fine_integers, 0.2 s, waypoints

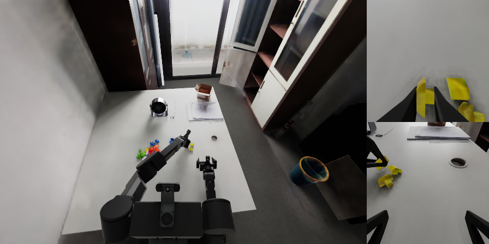R 437 -235 61, 93 0 -36, 1 -100 2, 99. L 610 -102 30, 50 -37 -78, -59 -81 1, 20. Camera -98 -53 1158, 63 -1 -77, -1 -100 1
43746,-23547,6093,25798,304,17662,9943,60954,-10206,3000,26468,-8633,9154,2006

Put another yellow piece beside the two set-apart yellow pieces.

43746,-23547,6093,25798,304,17662,9943,60940,-10240,2707,26512,-8812,9077,1528
